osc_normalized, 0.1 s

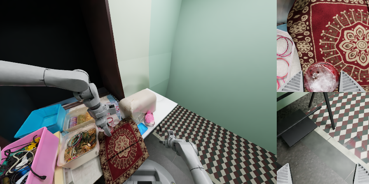R 429 -236 -200, 48 -2 -88, 0 -100 2, 119. L 359 249 121, 2 -7 -100, -90 -43 1, 68. Base. Camera 49 26 650, 84 2 -55, 1 -100 -2

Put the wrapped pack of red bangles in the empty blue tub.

[0.000, 0.000, 0.000, 0.000, 0.000, 0.000, -0.98, 0.007, 0.001, 0.046, 0.014, -0.002, 0.009, -0.07, 0.000, 0.000, 0.000]
